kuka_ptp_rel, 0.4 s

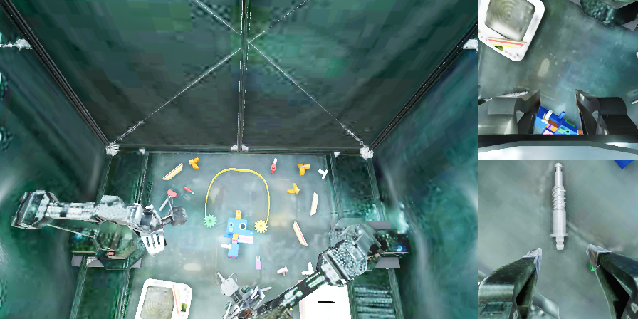R joints 32 33 -12 -28 68 94, -200 4 62, 34 25 -90, 64 -77 3, 45. L joints -5 -32 24 -5 89 -29, -33 258 258, -9 -13 -99, 92 38 -14, 40. Camera -226 20 1231, 44 -2 -90, 1 -100 2

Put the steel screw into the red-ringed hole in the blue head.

R: PTP_REL {A1 0.01, A2 -0.22, A3 0.32, A4 -0.05, A5 -0.18, A6 0.04}
R: GRIP(44.3)
L: PTP_REL {A1 0.98, A2 -5.28, A3 0.84, A4 2.12, A5 5.57, A6 10.48}
L: GRIP(40.6)
